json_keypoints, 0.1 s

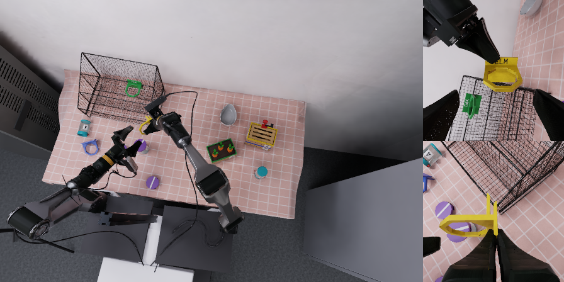R 347 79 205, 23 47 -85, 76 -64 -15, 4. L 275 151 209, 86 -47 -21, -33 -18 -93, 90. Camera -6 -209 1212, 29 4 -96, 14 -99 1
{"right": {"points": [319.1, 22.6, 306.7, 338.1, 86.5, 206.2, 356.0, 71.4, 202.8]}, "left": {"points": [171.7, 207.1, 234.6, 256.6, 141.2, 157.9, 292.8, 161.1, 259.7]}}

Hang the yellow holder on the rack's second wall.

{"right": {"points": [319.2, 22.6, 306.7, 339.6, 85.3, 205.9, 354.7, 72.5, 203.0]}, "left": {"points": [171.3, 204.2, 223.8, 255.1, 136.1, 147.8, 290.9, 155.1, 250.2]}}
